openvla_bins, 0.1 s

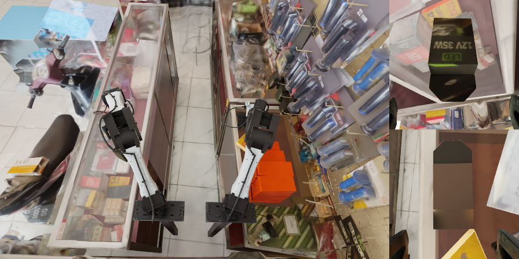R 295 -42 1209, -2 2 100, 100 -1 2, 78. L -366 53 1025, -22 83 51, 90 37 -22, 97. Camera 1119, 2 -51 -86

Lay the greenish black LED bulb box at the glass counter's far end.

128 128 128 128 128 128 206 126 136 136 128 129 130 251
